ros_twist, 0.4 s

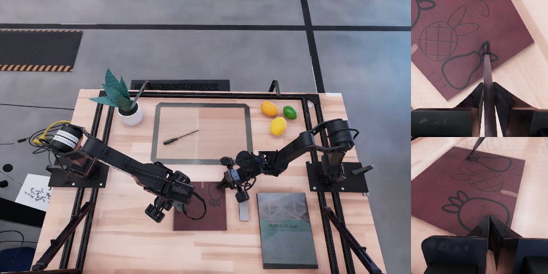R -53 -45 18, -30 76 -58, 93 37 1, 0. L -119 129 61, -6 -10 -99, -83 56 0, 12. Camera -311 10 1001, 43 0 -90, 2 -100 1

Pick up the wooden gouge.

right_twist: {linear: {x: 0.000, y: 0.000, z: -0.002}, angular: {x: 0.00, y: 0.00, z: 0.00}}
right_gripper: {position: 0.000}
left_twist: {linear: {x: -0.004, y: -0.001, z: 0.030}, angular: {x: 0.00, y: -0.01, z: 0.00}}
left_gripper: {position: 0.000}
